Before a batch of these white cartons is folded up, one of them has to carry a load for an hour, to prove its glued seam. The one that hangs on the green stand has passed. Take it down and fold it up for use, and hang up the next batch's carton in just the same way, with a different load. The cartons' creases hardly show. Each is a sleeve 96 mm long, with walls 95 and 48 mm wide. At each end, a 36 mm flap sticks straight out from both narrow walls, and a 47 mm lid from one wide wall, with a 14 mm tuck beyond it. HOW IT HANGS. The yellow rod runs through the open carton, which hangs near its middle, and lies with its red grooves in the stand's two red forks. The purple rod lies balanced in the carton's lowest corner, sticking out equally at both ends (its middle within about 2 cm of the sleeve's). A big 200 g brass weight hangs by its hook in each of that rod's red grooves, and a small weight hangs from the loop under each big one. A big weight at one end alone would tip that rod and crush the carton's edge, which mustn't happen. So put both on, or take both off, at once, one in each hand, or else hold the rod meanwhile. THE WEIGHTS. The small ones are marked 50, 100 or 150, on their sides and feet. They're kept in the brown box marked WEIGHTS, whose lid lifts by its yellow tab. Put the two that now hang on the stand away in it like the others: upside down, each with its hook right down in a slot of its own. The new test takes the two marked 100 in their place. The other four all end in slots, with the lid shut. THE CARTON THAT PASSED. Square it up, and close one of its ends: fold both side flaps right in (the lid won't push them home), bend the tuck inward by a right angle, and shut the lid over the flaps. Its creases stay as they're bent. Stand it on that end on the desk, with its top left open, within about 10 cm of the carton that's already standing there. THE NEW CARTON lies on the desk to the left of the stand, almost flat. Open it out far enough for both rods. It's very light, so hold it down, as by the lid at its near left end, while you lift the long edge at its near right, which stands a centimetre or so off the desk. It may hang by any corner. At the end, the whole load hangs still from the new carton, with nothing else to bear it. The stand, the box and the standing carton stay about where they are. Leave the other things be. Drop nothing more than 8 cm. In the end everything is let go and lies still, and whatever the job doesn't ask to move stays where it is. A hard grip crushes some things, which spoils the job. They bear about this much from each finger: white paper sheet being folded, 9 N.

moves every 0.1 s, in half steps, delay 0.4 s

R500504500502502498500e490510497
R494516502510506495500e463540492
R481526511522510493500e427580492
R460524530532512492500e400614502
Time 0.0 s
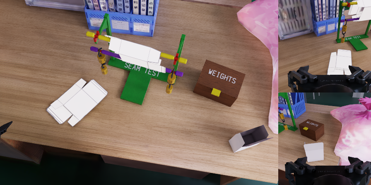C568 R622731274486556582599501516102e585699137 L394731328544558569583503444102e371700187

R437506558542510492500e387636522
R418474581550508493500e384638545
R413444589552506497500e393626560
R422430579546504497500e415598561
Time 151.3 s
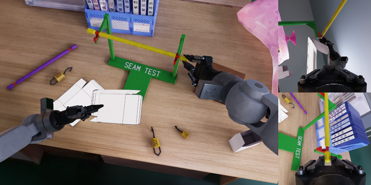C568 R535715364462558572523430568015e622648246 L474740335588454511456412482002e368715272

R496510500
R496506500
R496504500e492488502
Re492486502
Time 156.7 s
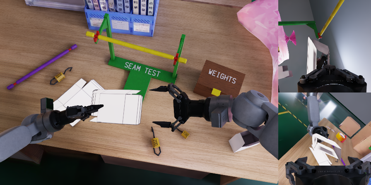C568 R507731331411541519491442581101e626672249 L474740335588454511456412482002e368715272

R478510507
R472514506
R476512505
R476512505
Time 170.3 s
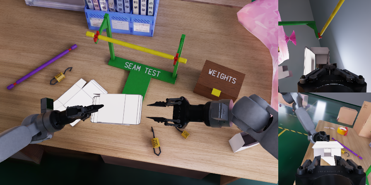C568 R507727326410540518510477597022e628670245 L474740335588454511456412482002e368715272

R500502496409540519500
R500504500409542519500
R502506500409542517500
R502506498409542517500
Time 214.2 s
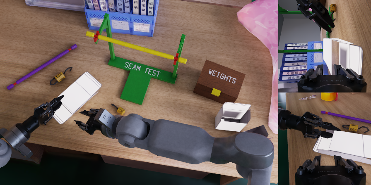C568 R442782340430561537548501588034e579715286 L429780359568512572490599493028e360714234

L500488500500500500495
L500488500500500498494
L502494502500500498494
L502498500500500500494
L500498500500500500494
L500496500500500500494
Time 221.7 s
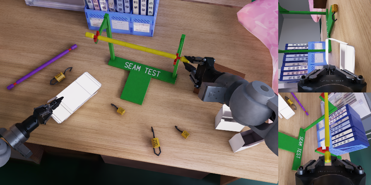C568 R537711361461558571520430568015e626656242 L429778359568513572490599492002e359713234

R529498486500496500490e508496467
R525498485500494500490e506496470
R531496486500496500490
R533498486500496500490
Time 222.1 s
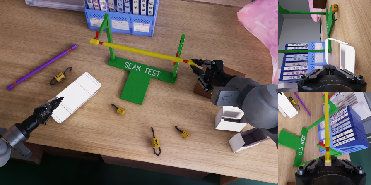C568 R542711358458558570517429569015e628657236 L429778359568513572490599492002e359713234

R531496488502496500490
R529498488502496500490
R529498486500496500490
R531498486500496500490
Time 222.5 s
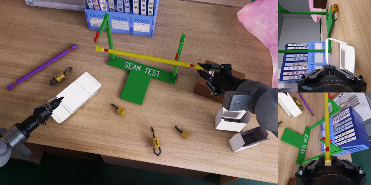C568 R546711354454558567513430570015e630658230 L429778359568513572490599492002e359713234

R531496488500496500490
R531498488500496500490
R531496488502496500490
R531496488502496500490
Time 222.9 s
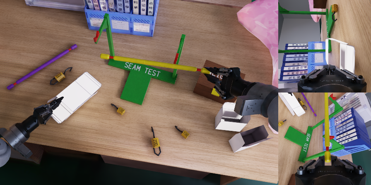C568 R551711351452558565510430570015e632660225 L429778359568513572490599492002e359713234

R529498486500496502490
R531498486500496502490
R533498486500496500490
R531496488502496500490
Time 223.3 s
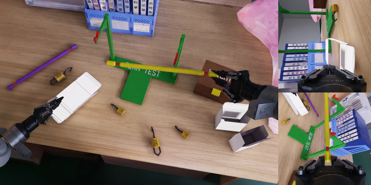C568 R556711348449558563507429570015e633662220 L429778359568513572490599492002e359713234

R529496488502496500490
R529500488500496500490
R528498490
R526498491500498500490
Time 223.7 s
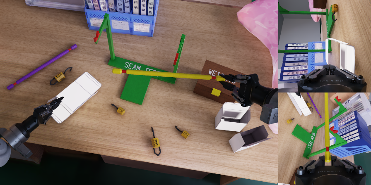C568 R561711345446558561505429571015e633665216 L429778359568513572490599492002e359713234

R521498489
R522498493502498500490
R518498493
R518498495500498500490
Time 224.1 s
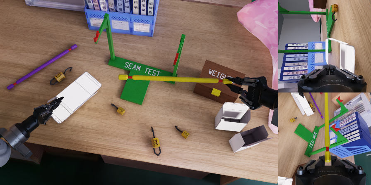C568 R565711343444558559503430571015e634666213 L429778359568513572490599492002e359713234

R516498493
R516498495500498500490
R514498493
R514498495
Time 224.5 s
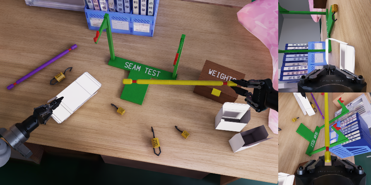C568 R568712341443558558501430571015e634668210 L429778359568513572490599492002e359713234

R514498495500498500490
R512498495
R514498497
R512498495
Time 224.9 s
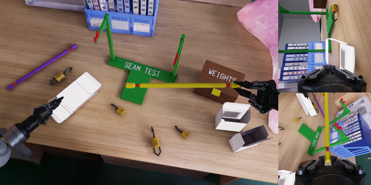C568 R570712340442558557500430571015e634668210 L429778359568513572490599492002e359713234

R514498495502498500490
R512498495
R514498495
R512500493500498500490
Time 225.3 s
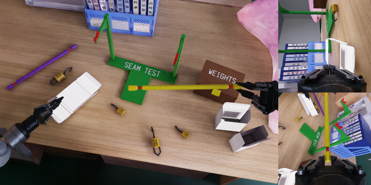C568 R572712339442558556499430571015e634669209 L429778359568513572490599492002e359713234

R512498495
R510498499
R506498500
hold
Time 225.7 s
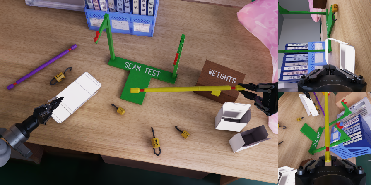C568 R573711338440558556497429571015e634669208 L429778359568513572490599492002e359713234

hold
hold
hold
hold
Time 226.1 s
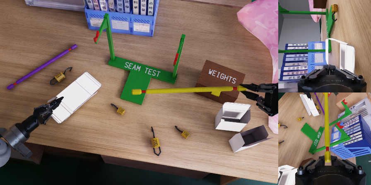C568 R575711338440558556497429571015e634669207 L429778359568513572490599492002e359713234

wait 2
L500498504498498498500e502504500
L503490516494494492500e502506496
L508474528487490487500e504508494
L518460531483490481500e505510490
L530448528479492475500e507514488
L541442518474496471500e507516486
L553428509476502469500e507514488
L562422495478508469500e507514488
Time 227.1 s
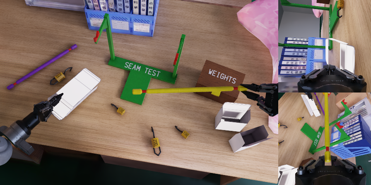C568 R575711338440558556497429571015e634670207 L430774364565514575499598482002e360714233

L565422484482512471500e507514488
L559424479487512475500e507512490
L547438479491512482500e505510490
L529458484495508490500e504506494
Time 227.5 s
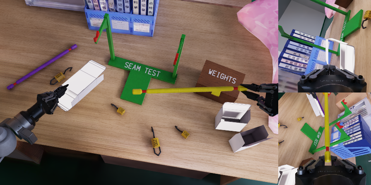C568 R575711338440558556497429571015e634670207 L439763367568515572520591463002e361716231

L512482493e502502496
L504494498
hold
hold
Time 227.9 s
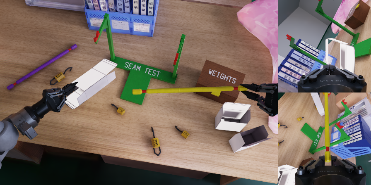C568 R575711338440558556497429571015e634670207 L448751363575511566528584454002e362718229

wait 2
L498502502498500498500e500502502
L498504506494502498500e500502508
L501508510488502497500e501504514
L501508514482504495500e501506520
L505510512476506495500e501506526
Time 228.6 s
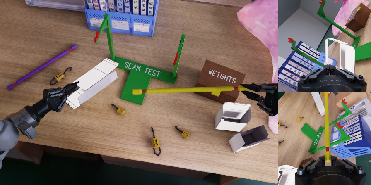C568 R575711338440558556497429571015e634670207 L449750363575510565529584454002e362719229

L507502512474508493500e502506532
L514492503471514490500e502506536
L518482495471518486500e502504538
L519468485471520484500e502502538
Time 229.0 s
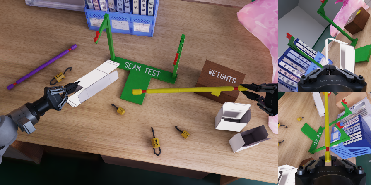C568 R575711338440558556497429571015e634670207 L450752364577516561530575442002e363720233

L523454475471524484500e502502538
L522436467475528481500e502500540
L518422461481530481500e502498538
L511420455483532481500e502496536
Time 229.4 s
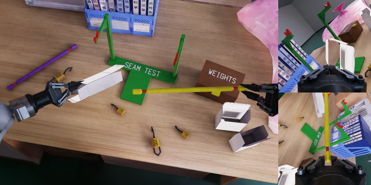C568 R575711338440558556497429571015e634670207 L455749362587519546528557423002e363721240

L505418454487530481500e502496532
L500424458491526482500e501496526
L496434462495522486500e501496522
L494450470497518490500e501496516
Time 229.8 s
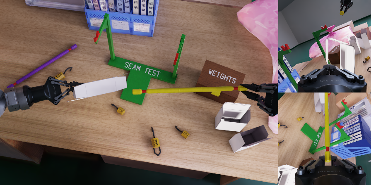C568 R575711338440558556497429571015e634670207 L460733352597511522516539409002e364720246

L495470484498510494500e501496510
L496490498e500498504
hold
hold
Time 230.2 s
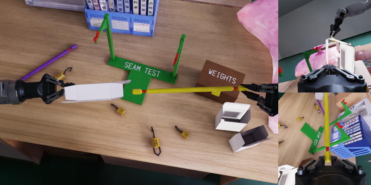C568 R575711338440558556497429571015e634670207 L460719343600501504503534406002e364720251

hold
hold
L510500501
L524502501
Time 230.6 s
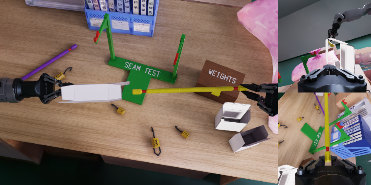C568 R575711338440558556497429571015e634670207 L460718343600500503503533406002e364720252

L530502500
L532502498502502498500e495484512
L526502499e491478511
L526502499
L530500498
L532500498
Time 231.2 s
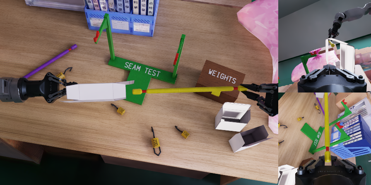C568 R575711338440558556497429571015e634670207 L465718344600499503503533406002e364720253

L532500498
L524498499e498494508
L526498497e498492508
L528498498
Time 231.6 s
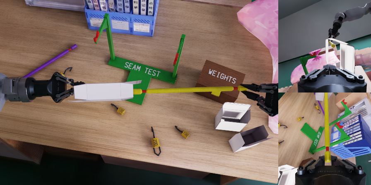C568 R575711338440558556497429571015e634670207 L470718344600499503503533406002e364718255

L532500498
L532500498
L530498496
L530498498
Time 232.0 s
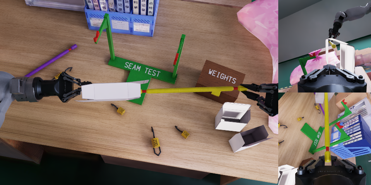C568 R575711338440558556497429571015e634670207 L475718344600499503503533406002e364718257

L530498498
L532498498
L532498498
L530498498
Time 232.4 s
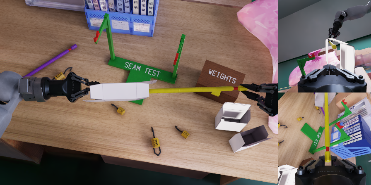C568 R575711338440558556497429571015e634670207 L481718344600499503503533406002e366720259

L530498498
L530498498
L532498496
L532498498
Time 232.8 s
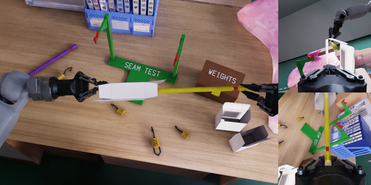C568 R575711338440558556497429571015e634670207 L487718344600499503503533406002e368723261

L530498498
L530498498
L530500498
L532500498
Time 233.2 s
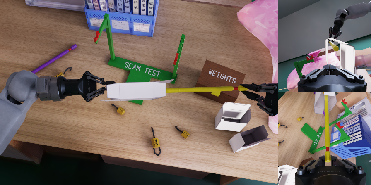C568 R575711338440558556497429571015e634670207 L493718344600499503503533406002e371725264

L532500498
L524498497
L524500497
L528500498
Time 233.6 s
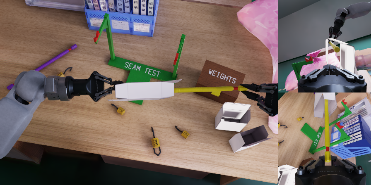C568 R575711338440558556497429571015e634670207 L499719345600499503503533406002e373728266

L532500496
L530500498
L524500499
L524502497
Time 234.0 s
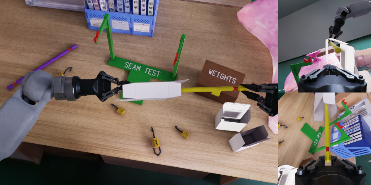C568 R575711338440558556497429571015e634670207 L504719344600499503503533406002e376730268

L528504496
L532502496
L530502498
L528502498
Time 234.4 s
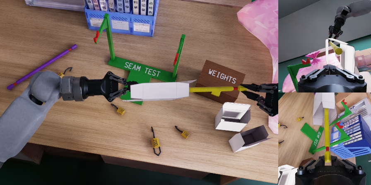C568 R575711338440558556497429571015e634670207 L509719345600499503503533406002e379733270

L528502498
L528502498
L526502499
L524502499
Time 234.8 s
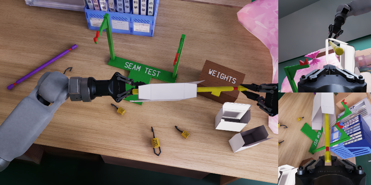C568 R575711338440558556497429571015e634670207 L515720344600499502502533406002e382735272

L520502499
L518504499
L514502499
L514502501
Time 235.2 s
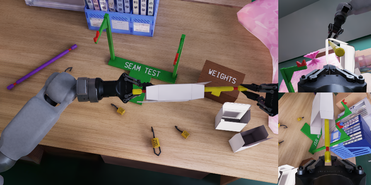C568 R575711338440558556497429571015e634670207 L520721344600499502502534406002e385737274

L514502501
L514502501
L512502501
L510502501
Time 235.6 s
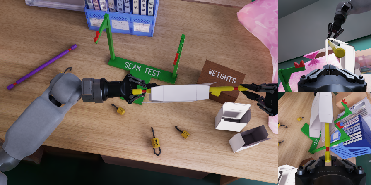C568 R575711338440558556497429571015e634670207 L523721344600499502502534406002e387738275

L510502499
L510502501
L510500499
L510500501
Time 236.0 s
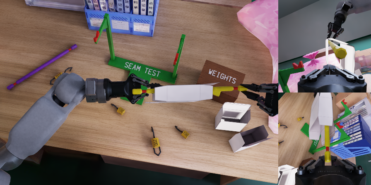C568 R575711338440558556497429571015e634670207 L526722344600499502502534406002e389739275

L510502501
L510502501
L510502501
L510502499
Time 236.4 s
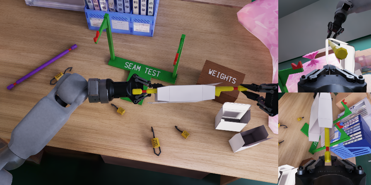C568 R575711338440558556497429571015e634670207 L528722344600499502502534406002e390740276

L510502499
L506500502
hold
hold
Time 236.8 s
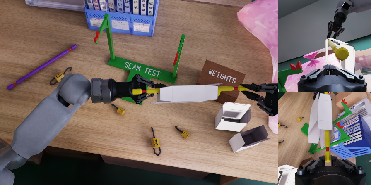C568 R575711338440558556497429571015e634670207 L529722343600499502502534406002e391740277

hold
hold
L502500500500500500520
L500500500500500500520
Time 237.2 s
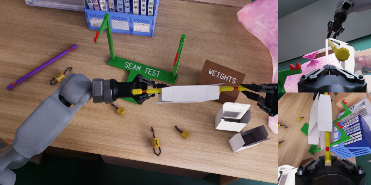C568 R575711338440558556497429571015e634670207 L530722344600499502502534406002e392741277

L500500500500500500515
hold
hold
hold
hold
